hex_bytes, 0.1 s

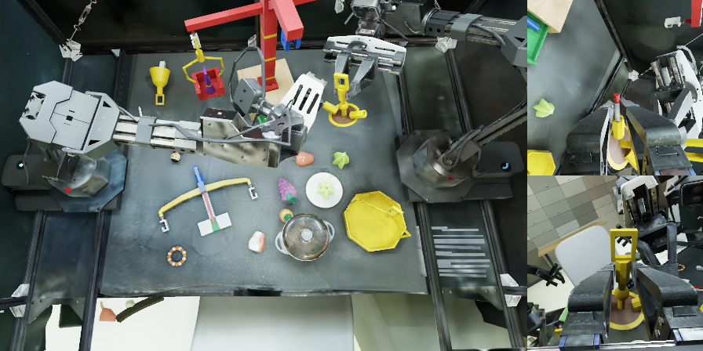R 143 496 312, -49 -11 -86, -84 33 43, 15. L 97 544 322, 37 59 72, 35 -81 48, 5. Camera 828, 0 96 29, 100 0 0

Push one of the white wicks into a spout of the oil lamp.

7EC7EC7F78107EA80DFFF7FF7FC802800800800FFF
